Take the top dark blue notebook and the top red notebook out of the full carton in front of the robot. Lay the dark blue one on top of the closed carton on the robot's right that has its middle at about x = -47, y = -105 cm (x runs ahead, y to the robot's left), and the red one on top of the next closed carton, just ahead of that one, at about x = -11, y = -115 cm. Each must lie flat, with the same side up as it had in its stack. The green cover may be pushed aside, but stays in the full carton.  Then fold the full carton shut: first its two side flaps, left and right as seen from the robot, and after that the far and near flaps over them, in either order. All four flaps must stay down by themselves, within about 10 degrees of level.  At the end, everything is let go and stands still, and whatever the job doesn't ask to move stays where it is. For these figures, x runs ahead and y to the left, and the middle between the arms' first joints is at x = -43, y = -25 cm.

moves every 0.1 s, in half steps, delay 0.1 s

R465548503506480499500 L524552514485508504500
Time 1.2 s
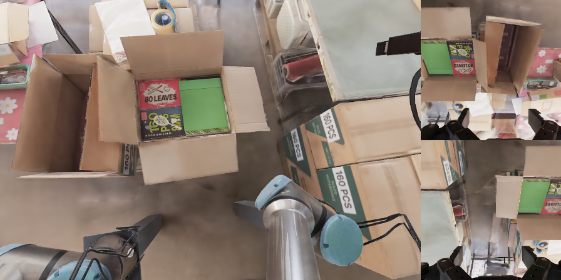C575 R596576317497587550401504487088 L414578291494587549401501486088

R433596504510460499500 L549606527473518508500
R400642507514440500500 L571656541458526514500
R379672509518428499500 L586690549449532517500
R368688507520422499500 L593706552445534518500
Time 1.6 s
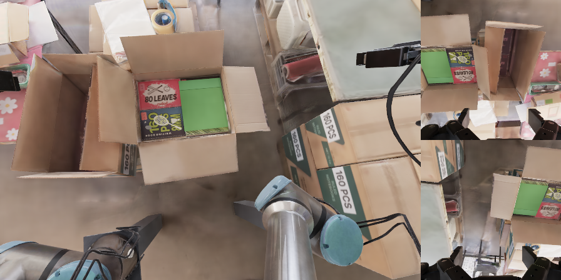C575 R590585318490585552404505474088 L419588294494591541400497492088

R362696506522418499500 L597714553443534518500
R360700506522418499500 L597718553443536518500
R358700505522416499500 L599718553441536518500
R358700503522416499500 L599718553441536518500
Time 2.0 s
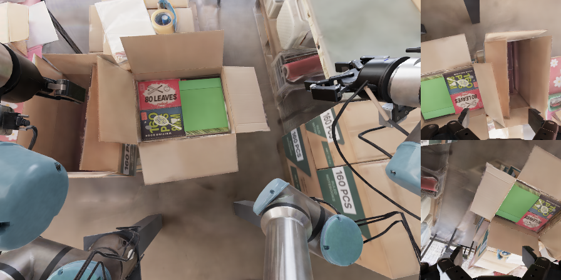C575 R574608319473580553417509444088 L430613301491598519401489508088

R356702503522416499500 L599718553441536518500
R356702501520416499500 L599718553441536518500
R356702501520418499500 L599716555443536518500
R355702499520418499500 L599716555443536518500
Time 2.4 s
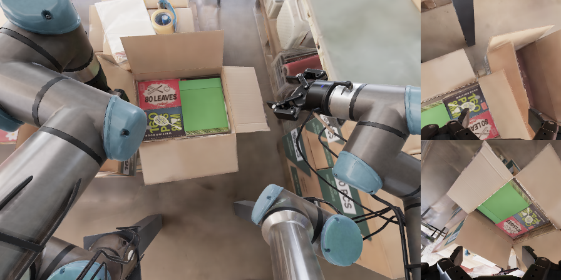C575 R557632320455576547442516420088 L442640308485599496404486526088

R355702497522416499500 L599718555443536518500
R355702497522418499500 L595718554443534518500
R355702497522418499500 L593722552443534518500
R355700499520424499500 L581726542447532516500
